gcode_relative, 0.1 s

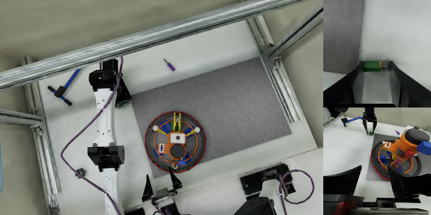R 148 106 83, 99 7 -14, 8 -99 12, 85. L 472 174 22, 3 -1 -100, -18 98 -2, 41. Camera 233 70 956, 18 -5 -98, -28 -96 0

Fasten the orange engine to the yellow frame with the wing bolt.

T1 G91 G1 X0.0 Y0.0 Z0.0 A0.0 B0.0 C0.0 S85.9
T2 G91 G1 X-0.6 Y0.4 Z0.2 A0.1 B0.0 C0.1 S0.0
